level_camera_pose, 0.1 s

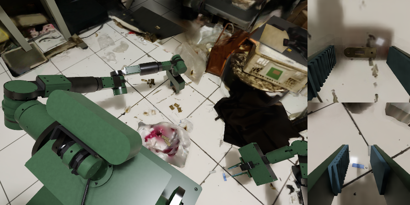R 367 836 145, -55 82 -14, -25 0 97, 28. L 146 950 703, 8 100 4, 47 0 -88, 67. Camera 974, 0 85 53, 100 0 0
R592709286445582486475500597028 L536738426508600504547500412067

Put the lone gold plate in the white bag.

L536738426508600504547500412062
